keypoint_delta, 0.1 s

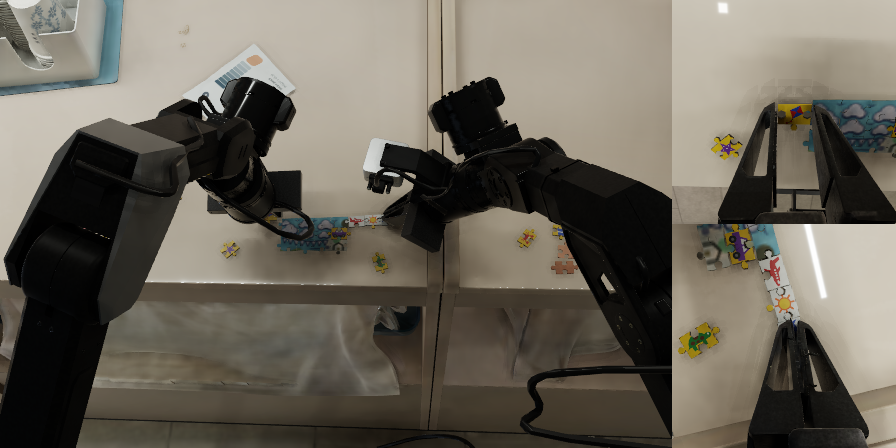R -4 848 430, -62 76 18, 27 0 96, 0. L -153 834 434, 1 98 21, 100 -1 -1, 19. Camera 862, -8 89 44, 100 8 0

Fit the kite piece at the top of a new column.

R500500500500500500500500500 L500504500493502498502501498
